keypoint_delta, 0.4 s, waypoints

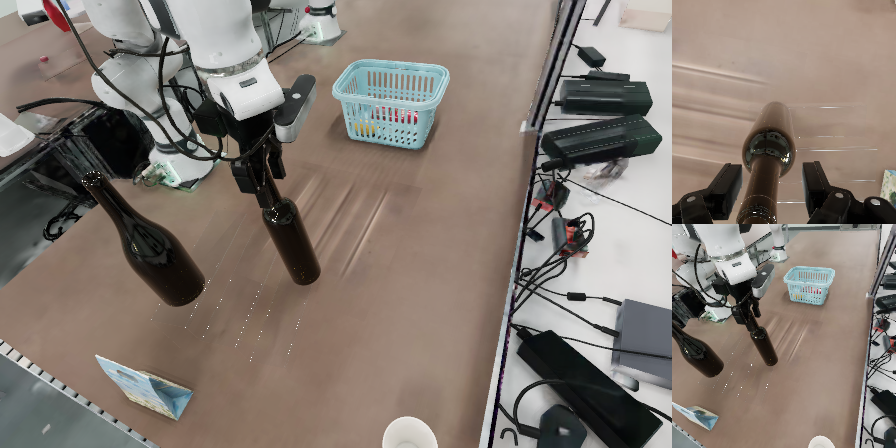R -159 427 464, 0 100 0, -23 0 -97, 51. Camera 742, -8 75 65, 99 11 0

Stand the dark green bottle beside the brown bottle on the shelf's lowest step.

R475402491502499511496499487
